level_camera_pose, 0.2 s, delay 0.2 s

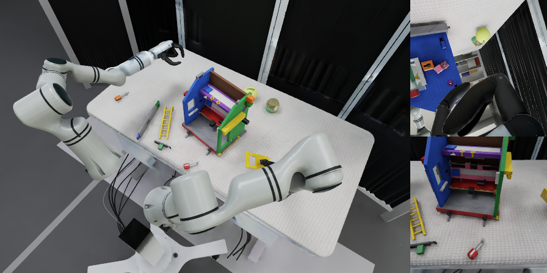R 226 899 481, -45 14 88, 69 68 24, 19, tips -15 98 107, -32 116 133, -29 87 77, -41 86 60, -60 81 54. L -102 783 923, 91 30 -27, 36 -30 88, 25, tips 16 95 111, 41 115 137, 36 84 80, 48 85 63, 64 81 53. Camera 976, 0 83 55, 100 0 0
R556725370455514588569568524019t500500500i500500500m500500500r500500500l500500500 L474696481591530473536470588025t500500500i500500500m500500500r500500500l500500500

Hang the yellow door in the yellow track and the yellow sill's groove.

R557723372473509596556583508000 L474696481592530473536470589031t500500499i500499500
